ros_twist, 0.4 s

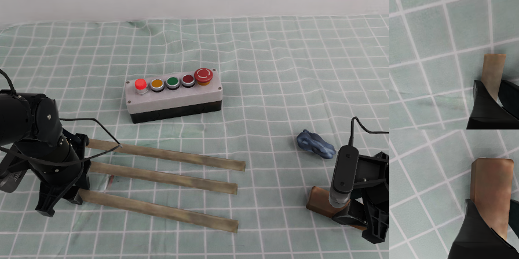R 237 -198 21, 14 31 -94, 89 -45 -2, 38. L 283 247 12, -1 1 -100, 97 -24 -1, 21. Camera 30 31 517, 60 2 -80, -2 -100 -3

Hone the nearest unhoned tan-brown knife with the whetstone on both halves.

right_twist: {linear: {x: 0.006, y: 0.083, z: 0.074}, angular: {x: -0.01, y: -0.02, z: 0.06}}
right_gripper: {position: 0.032}
left_twist: {linear: {x: 0.000, y: 0.000, z: 0.000}, angular: {x: 0.00, y: 0.00, z: 0.00}}
left_gripper: {position: 0.000}
